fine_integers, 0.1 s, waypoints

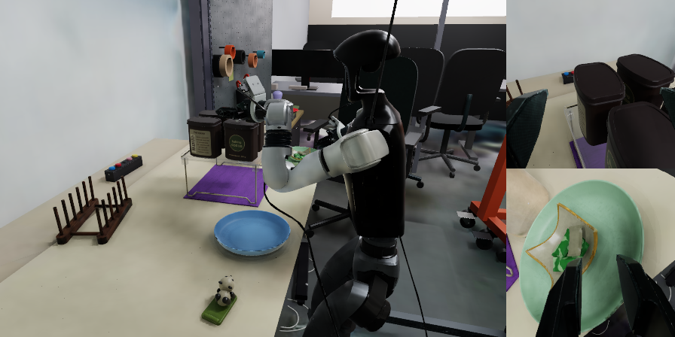R 184 -470 62, 82 -13 -55, -47 -71 -53, 26. L 370 -16 293, 93 -34 -11, -34 -94 1, 85. Camera -10 859 506, 31 -87 -38, -94 -34 0
18427,-47044,6162,-23382,10522,-13279,2629,37041,-1635,29311,21479,-3687,19111,8459

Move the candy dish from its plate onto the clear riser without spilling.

18430,-47099,6085,-23388,10536,-13243,2494,38480,2204,27478,21826,-3732,18999,8540
